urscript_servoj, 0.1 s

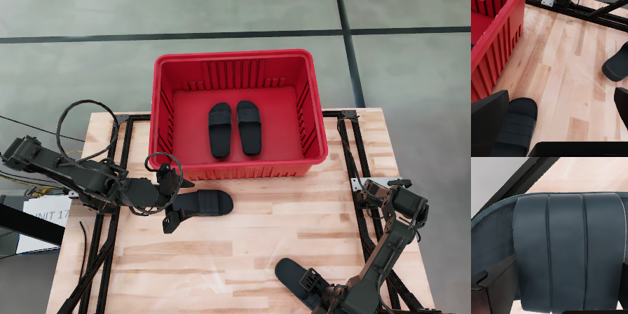R joints 59 116 85 -61 6 10, -304 -247 67, 7 8 -99, 67 73 10, 60. L joints -21 66 62 -34 -24 -29, -63 117 278, 11 -81 -58, -96 -24 16, 80. Camera -299 1 1033, 43 0 -90, -2 -100 -1
servoj([1.0268, 2.0161, 1.4909, -1.0589, 0.1024, 0.1824]) # right
rq_move(65) # right
servoj([-0.3660, 1.1575, 1.0826, -0.5965, -0.4108, -0.5034]) # left
rq_move(1) # left

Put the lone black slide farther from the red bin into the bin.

servoj([0.9472, 1.9706, 1.5037, -1.0581, 0.1068, 0.1367]) # right
rq_move(192) # right
rq_move(0) # left
